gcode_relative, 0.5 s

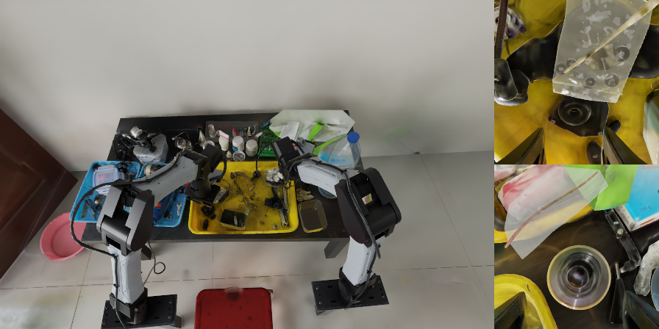R 414 -228 75, 54 -32 -78, -49 -87 1, 65. L 320 111 47, -1 2 -100, -43 -90 -1, 40. Camera -113 -20 925, 55 -2 -84, -8 -100 -3

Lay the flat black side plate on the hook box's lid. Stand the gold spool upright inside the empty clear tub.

T1 G91 G1 X11.3 Y-7.6 Z-14.5 A0.0 B0.0 C0.0 S66.1
T2 G91 G1 X-6.5 Y3.9 Z-20.4 A0.1 B0.1 C0.0 S40.4
